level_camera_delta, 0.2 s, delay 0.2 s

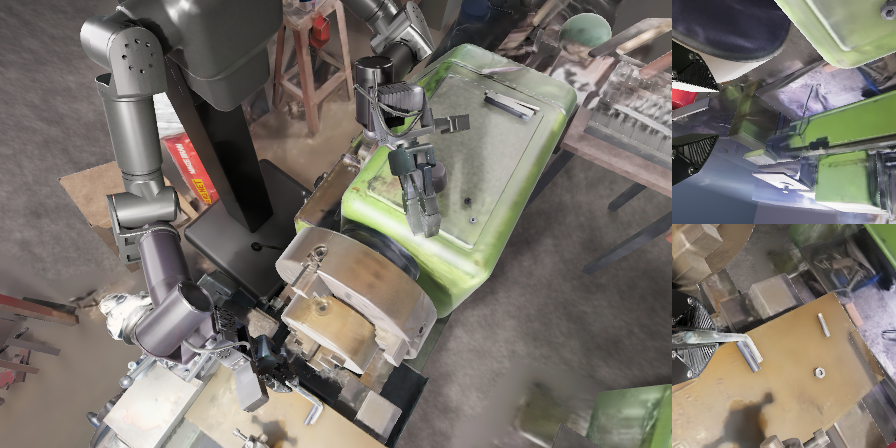R -101 977 77, 44 85 -27, -83 27 -49, 10. L 169 703 327, 22 53 -82, 28 -84 -46, 39. Camera 833, 0 90 44, 100 0 0

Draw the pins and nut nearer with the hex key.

R441494533506499510490 L500500500500500500501
